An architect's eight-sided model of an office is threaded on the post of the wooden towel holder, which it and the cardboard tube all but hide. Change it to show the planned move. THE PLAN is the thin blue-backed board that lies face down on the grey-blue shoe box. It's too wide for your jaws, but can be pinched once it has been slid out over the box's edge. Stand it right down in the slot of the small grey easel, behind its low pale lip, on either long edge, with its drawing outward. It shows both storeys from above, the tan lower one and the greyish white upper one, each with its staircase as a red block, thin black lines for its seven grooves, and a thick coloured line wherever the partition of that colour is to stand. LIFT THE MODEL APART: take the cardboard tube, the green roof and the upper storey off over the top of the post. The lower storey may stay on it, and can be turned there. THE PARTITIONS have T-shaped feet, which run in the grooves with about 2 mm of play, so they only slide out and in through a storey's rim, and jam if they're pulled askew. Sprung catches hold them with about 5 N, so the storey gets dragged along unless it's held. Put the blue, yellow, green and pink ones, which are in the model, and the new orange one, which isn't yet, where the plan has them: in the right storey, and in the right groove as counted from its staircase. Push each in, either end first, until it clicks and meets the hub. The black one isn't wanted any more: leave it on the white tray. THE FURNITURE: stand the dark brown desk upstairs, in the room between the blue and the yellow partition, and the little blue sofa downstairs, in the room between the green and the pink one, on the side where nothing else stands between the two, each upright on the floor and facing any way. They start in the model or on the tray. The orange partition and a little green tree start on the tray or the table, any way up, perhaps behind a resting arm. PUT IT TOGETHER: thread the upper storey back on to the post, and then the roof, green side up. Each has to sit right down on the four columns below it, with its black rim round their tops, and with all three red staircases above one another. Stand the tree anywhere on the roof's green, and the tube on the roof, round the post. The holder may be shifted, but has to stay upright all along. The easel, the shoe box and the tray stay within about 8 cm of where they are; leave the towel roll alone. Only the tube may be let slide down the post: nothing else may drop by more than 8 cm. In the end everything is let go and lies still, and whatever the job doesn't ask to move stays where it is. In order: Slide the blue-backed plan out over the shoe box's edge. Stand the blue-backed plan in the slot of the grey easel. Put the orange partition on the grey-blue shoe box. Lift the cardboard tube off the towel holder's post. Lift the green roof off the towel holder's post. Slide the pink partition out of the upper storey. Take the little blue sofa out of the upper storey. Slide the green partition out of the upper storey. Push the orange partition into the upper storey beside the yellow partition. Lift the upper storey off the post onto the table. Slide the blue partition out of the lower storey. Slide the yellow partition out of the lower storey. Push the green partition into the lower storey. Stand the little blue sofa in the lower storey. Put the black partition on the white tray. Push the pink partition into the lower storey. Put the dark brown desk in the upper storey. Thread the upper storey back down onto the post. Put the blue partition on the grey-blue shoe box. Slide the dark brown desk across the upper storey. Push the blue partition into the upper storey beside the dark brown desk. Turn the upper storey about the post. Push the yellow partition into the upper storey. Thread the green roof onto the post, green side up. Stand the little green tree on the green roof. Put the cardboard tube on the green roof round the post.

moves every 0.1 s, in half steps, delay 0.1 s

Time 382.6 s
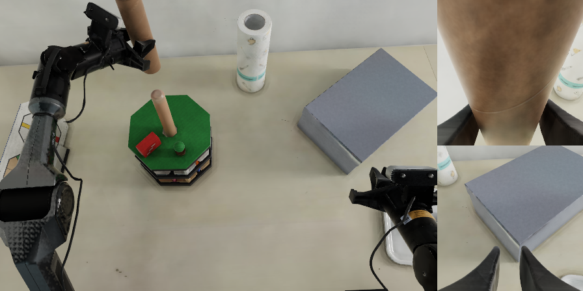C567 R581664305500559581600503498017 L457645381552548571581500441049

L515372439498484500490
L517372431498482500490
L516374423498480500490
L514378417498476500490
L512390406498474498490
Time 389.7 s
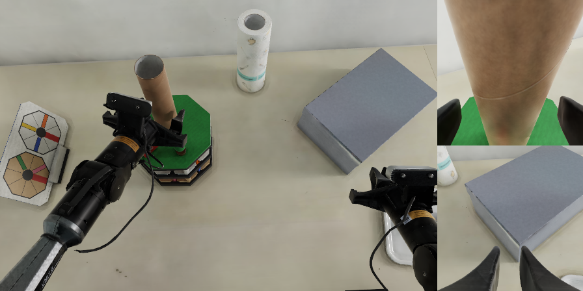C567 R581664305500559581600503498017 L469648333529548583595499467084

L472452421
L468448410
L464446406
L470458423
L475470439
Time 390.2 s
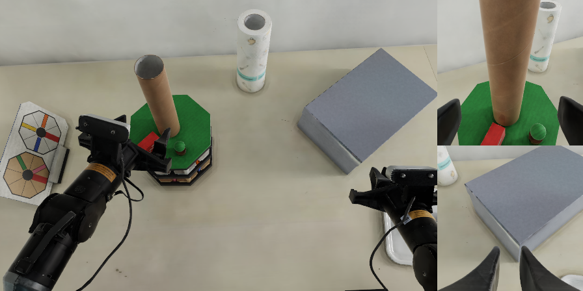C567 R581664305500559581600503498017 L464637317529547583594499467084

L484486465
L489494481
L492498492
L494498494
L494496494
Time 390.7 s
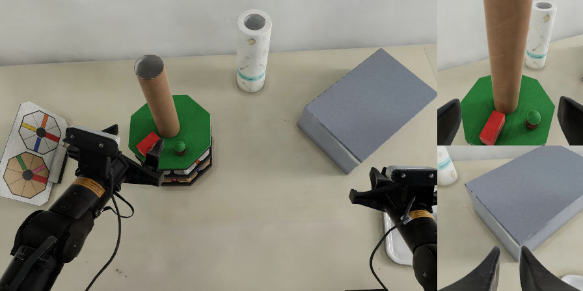C567 R581664305500559581600503498017 L463636313529548583594499467084

L494496494
L494496496
L496498498
hold
hold
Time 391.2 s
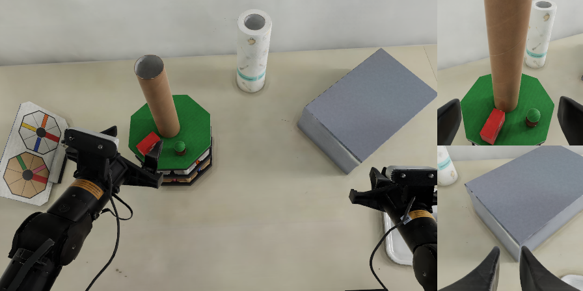C567 R581664305500559581600503498017 L463636312529548583594499467084

hold
hold
hold
hold
hold
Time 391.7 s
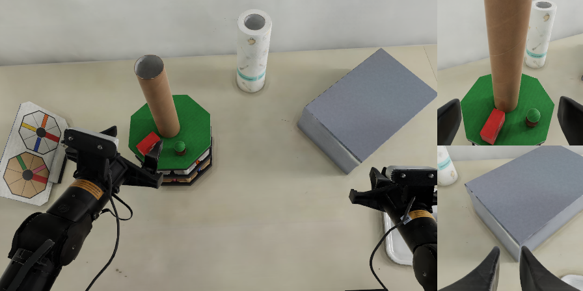C567 R581664305500559581600503498017 L463636312529548583594499467084

hold
hold
hold
hold
hold
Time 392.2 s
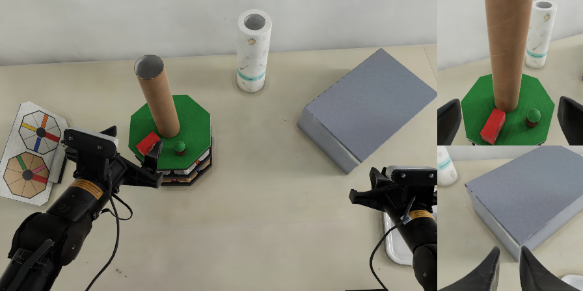C567 R581664305500559581600503498017 L463636312529548583594499467084

done
